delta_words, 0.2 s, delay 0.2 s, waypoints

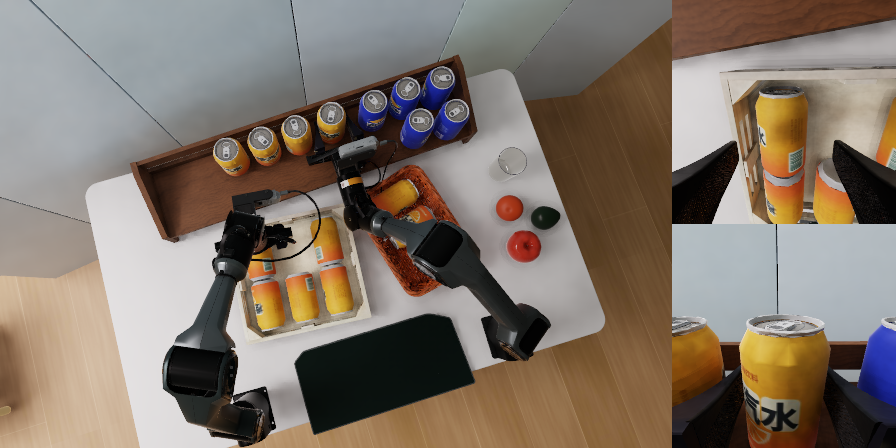R -10 1021 394, -32 -1 95, 95 0 32, 66. L -179 1043 109, -7 99 -7, 97 9 21, 83. Camera 1152, 0 99 15, 100 0 0

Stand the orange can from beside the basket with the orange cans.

R up 5 tipaway 1 tipleft 1 close 41 L left 1 down 1 near 1 tipnear 1 open 1
